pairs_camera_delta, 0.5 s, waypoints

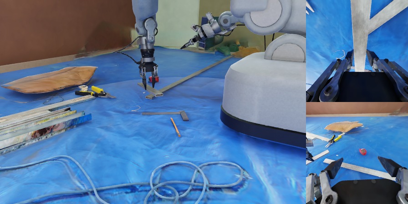R 174 -325 1462, -81 45 37, 26 -30 92, 101. L -18 -72 1208, 5 97 24, 92 -14 38, 38. Camera 397, 0 -95 -32

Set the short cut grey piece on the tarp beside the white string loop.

L: position x=-46 y=+34 z=+8 rotation rx=-0.2 ry=-19.7 rz=-6.4 grip=-38
